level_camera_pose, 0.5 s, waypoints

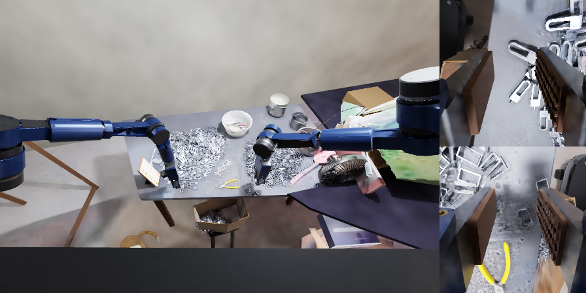R 183 804 454, 0 100 0, 9 0 -100, 29. L -197 795 432, 0 100 0, -26 0 96, 29. Base. Camera 890, 0 77 64, 100 0 0
R546701364500600500509500400029 L451699358500600500474500596029 B500500500

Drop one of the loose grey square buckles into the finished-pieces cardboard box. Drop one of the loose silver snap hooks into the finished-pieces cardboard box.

R546710361500600500527500404029 L451709358500600500425500566028
